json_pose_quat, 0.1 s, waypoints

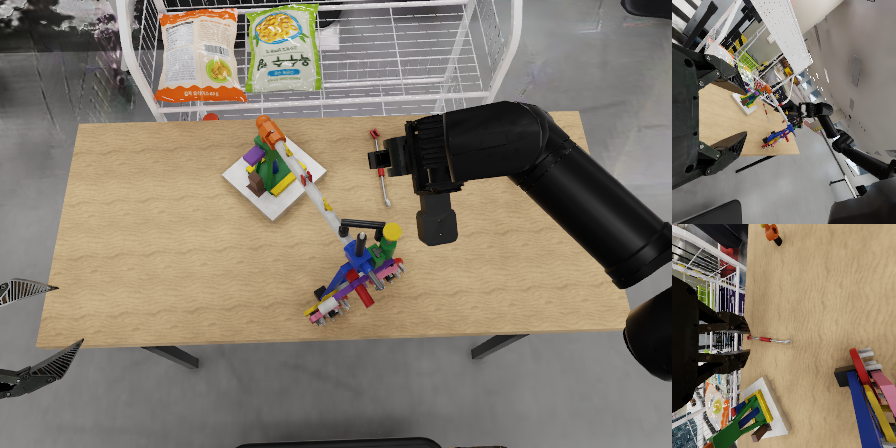R 590 -97 87, 46 15 -88, -19 98 7, 28. L 304 331 231, 49 -84 -23, -80 -34 -49, 68. Camera 157 10 846, 38 -2 -92, -3 -100 0
{"right": {"position": [0.590, -0.097, 0.087], "rotation": [0.241, -0.082, 0.965, 0.056], "gripper": 0.028}, "left": {"position": [0.304, 0.331, 0.231], "rotation": [0.159, 0.555, -0.552, 0.601], "gripper": 0.068}}

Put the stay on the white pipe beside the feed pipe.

{"right": {"position": [0.600, -0.095, 0.066], "rotation": [0.243, -0.050, 0.968, 0.030], "gripper": 0.029}, "left": {"rotation": [0.158, 0.554, -0.552, 0.603], "gripper": 0.069}}
